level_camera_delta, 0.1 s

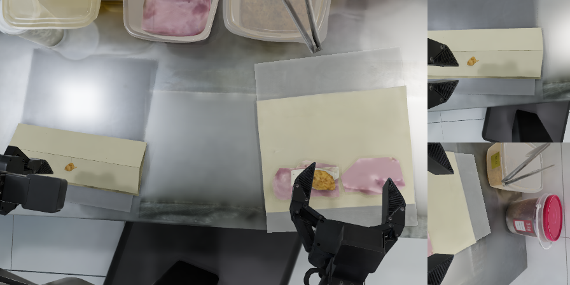R 111 729 6, 18 57 80, 98 0 -21, 103. L -406 783 -15, 0 100 0, -16 0 -99, 20. Camera 878, -13 99 6, 99 13 0

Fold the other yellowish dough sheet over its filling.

L488471500500501501501
